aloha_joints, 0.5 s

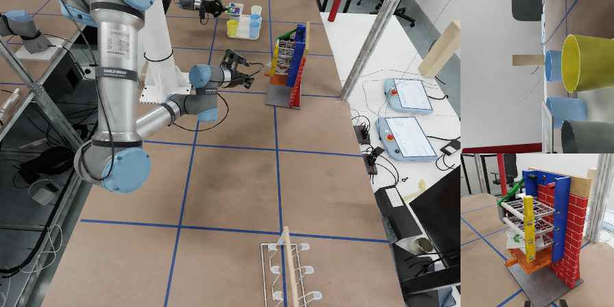R joints 32 -93 117 -19 86 27, 440 -236 276, 58 65 -50, 74 -67 0, 32. L joints 33 -58 -109 -19 -29 -130, 282 685 124, 99 -2 -10, -10 2 -99, 2. Camera 403 -1124 972, -2 58 -82, 100 6 1
[0.572, -1.007, -1.901, -0.325, -0.500, -2.260, 0.02, 0.566, -1.615, 2.047, -0.340, 1.508, 0.464, 0.36]

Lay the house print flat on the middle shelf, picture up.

[0.280, -1.055, -2.331, -0.990, -0.453, -1.205, 0.00, 0.566, -1.615, 2.047, -0.340, 1.508, 0.464, 0.36]
